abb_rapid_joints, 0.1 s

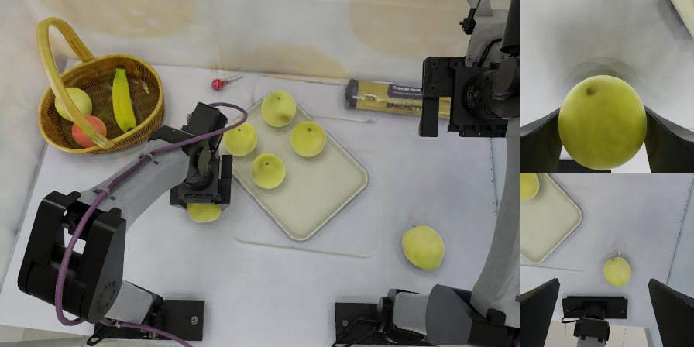R joints -10 86 109 -88 -5 -8, 272 -270 310, 43 1 -90, -1 -100 -1, 86. L joints -21 95 54 -46 -2 -21, 227 135 32, 7 1 -100, 0 -100 -1, 68. Camera -2 -22 885, 33 5 -94, 2 -100 -5
T_ROB_R: MoveAbsJ [-9.9,86.5,109.5,-88.4,-4.5,-8.4], vmax, fine, tool0;
T_ROB_R: g_MoveTo 86.1;
T_ROB_L: MoveAbsJ [-20.8,94.8,53.6,-45.6,-1.8,-20.6], vmax, fine, tool0;
T_ROB_L: g_MoveTo 68.0;

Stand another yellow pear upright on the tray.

T_ROB_R: g_MoveTo 86.9;
T_ROB_L: MoveAbsJ [-22.8,92.3,55.8,-48.4,-2.9,-22.2], vmax, fine, tool0;
T_ROB_L: g_MoveTo 27.3;
